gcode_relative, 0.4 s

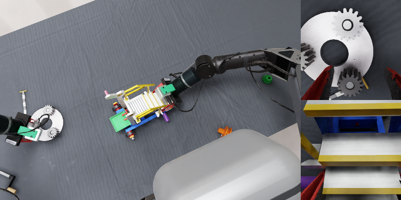R 387 -52 48, -4 79 -61, 100 4 -1, 72. L 487 431 68, -12 -13 -98, -73 68 0, 59. Camera 217 68 923, 21 -10 -97, -44 -90 0

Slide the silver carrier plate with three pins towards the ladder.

T1 G91 G1 X-2.6 Y-8.2 Z0.1 A-0.1 B-0.3 C-0.6 S31.2
